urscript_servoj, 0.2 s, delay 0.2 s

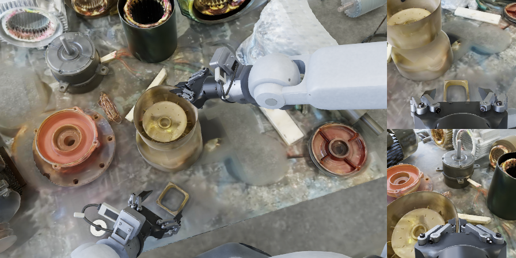R joints -143 -37 89 110 94 -17 8, 535 -62 162, 52 52 -67, 70 -71 0, 6. L joints -27 -26 101 -137 -76 19 -28, 304 49 93, 37 -53 -76, -82 -57 0, 83. Camera 132 51 1000, 33 -14 -94, -38 -92 0
servoj([-2.4996, -0.6491, 1.5610, 1.9281, 1.6470, -0.2994, 0.1453]) # right
rq_move(237) # right
servoj([-0.4734, -0.4487, 1.7694, -2.3985, -1.3280, 0.3306, -0.4831]) # left
rq_move(19) # left

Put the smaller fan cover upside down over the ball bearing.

servoj([-2.4992, -0.6467, 1.5668, 1.9325, 1.6469, -0.2963, 0.1431]) # right
rq_move(255) # right
servoj([-0.4734, -0.4448, 1.7694, -2.3985, -1.3280, 0.3334, -0.4807]) # left
rq_move(18) # left
